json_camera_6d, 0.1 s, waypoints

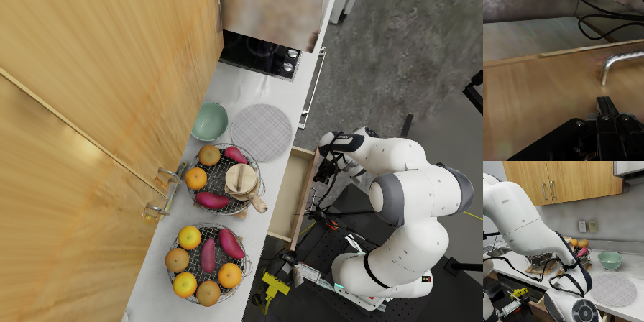R 313 77 1416, -39 50 77, -22 76 -61, 1. Camera 1510, 0 -27 -96
{"arm": {"position": [0.313, 0.077, 1.416], "rotation": [0.892, 0.410, 0.189, -0.222, 0.763, -0.607], "gripper": 0.001}}

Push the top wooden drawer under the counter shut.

{"arm": {"position": [0.247, 0.060, 1.436], "rotation": [0.815, 0.419, 0.401, -0.124, 0.802, -0.585], "gripper": 0.001}}
